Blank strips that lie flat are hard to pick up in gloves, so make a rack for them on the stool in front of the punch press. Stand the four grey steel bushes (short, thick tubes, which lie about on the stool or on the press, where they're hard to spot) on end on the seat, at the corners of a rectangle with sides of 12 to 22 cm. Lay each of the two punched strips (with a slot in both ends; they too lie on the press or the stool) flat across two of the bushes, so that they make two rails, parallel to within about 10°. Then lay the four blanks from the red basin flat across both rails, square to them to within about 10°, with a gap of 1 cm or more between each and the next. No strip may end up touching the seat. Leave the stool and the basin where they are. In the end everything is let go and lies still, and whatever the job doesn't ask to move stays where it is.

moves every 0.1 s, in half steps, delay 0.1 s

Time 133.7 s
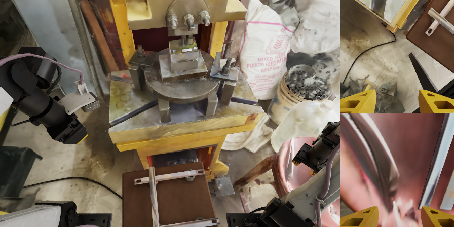C555 R626691316505600501569497428039 L432613316520597516566499424039

R591502514512510502500
R590504512512510502500
R588504510512510500500
R562502510512504500500
R545512508510502501500
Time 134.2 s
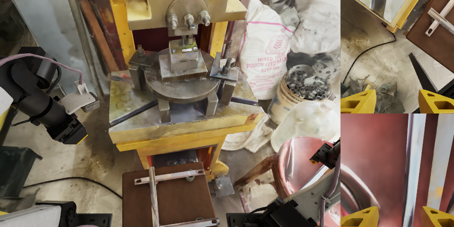C555 R642693317506600505563500422039 L432613316520597516566499424039

R539520507508502503500
R539526505508502503500
R539522505508502501500
R535516505508502501500
R536510509510502499500
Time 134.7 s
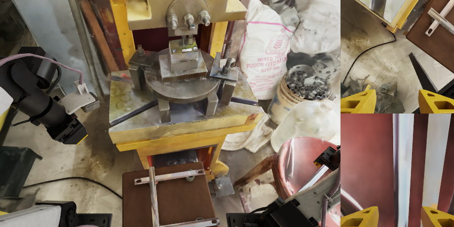C555 R647698316505600505561501421039 L432613316520597516566499424039

R534506510510502499500
R528502510510500499500
R522504511508500499500
R519508509508498499500
R517512510508498499500
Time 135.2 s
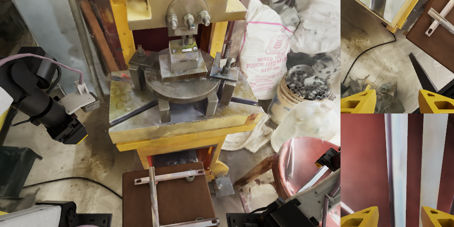C555 R649701316505600506560502420039 L432613316520597516566499424039

R517510510508498499500
R517504510508498499500
R519498509508500499500
R519494509508500497500
R519494509508500497500
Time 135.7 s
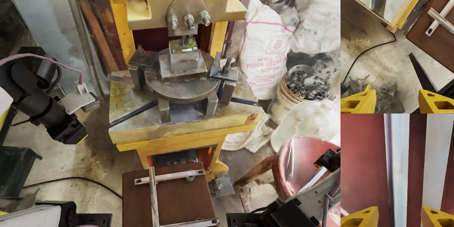C555 R649703316505600506560502420039 L432613316520597516566499424039

R517496508508500499500
R515496508506500499500
R509498505
hold
hold
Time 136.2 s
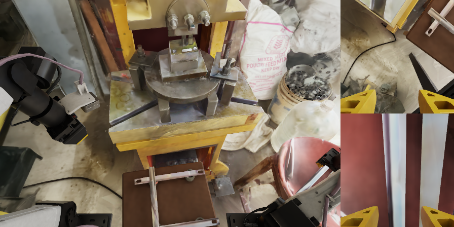C555 R651702318506599509560504420039 L432613316520597516566499424039

hold
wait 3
R496504499
R492508499498500502500
R487512496
R483516494497500506500
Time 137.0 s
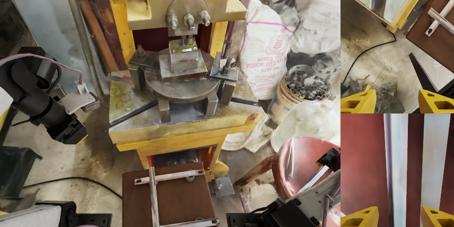C555 R651703318506599510560504420039 L432613316520597516566499424039

R483516494497500506500
R485512496497500506500
R485512496497500505500
R485512496497500505500
R487508496
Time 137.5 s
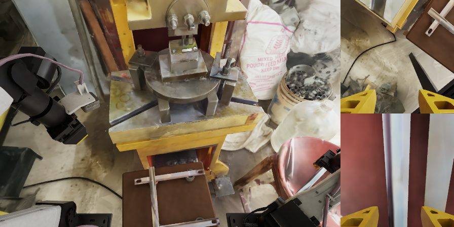C555 R650705317503600508560505420039 L432613316520597516566499424039

R485510494497500505500
R485512492497500506500
R485512492497500506500
R483514492497500506500
R483512494497500506500
